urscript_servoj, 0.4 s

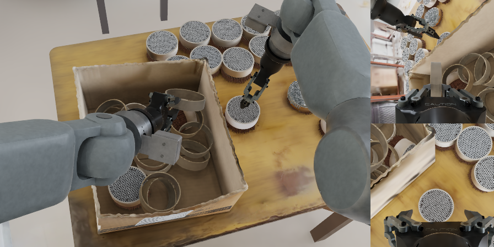R joints -131 -82 49 27 86 -28 -75, 708 -205 120, 8 14 -99, 86 -50 0, 101. L joints 103 71 -67 -105 -69 16 -6, 617 -23 199, 68 -39 -61, -63 10 -77, 22. Camera 169 3 870, 51 -5 -86, -1 -100 6
servoj([-2.2883, -1.4275, 0.8507, 0.4789, 1.4983, -0.4909, -1.3052]) # right
rq_move(0) # right
servoj([1.8006, 1.2472, -1.1635, -1.8293, -1.1970, 0.2772, -0.0971]) # left
rq_move(198) # left

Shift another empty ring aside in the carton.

servoj([1.7350, 1.2221, -1.0899, -1.9113, -0.9506, 0.1028, -0.0298]) # left
rq_move(255) # left
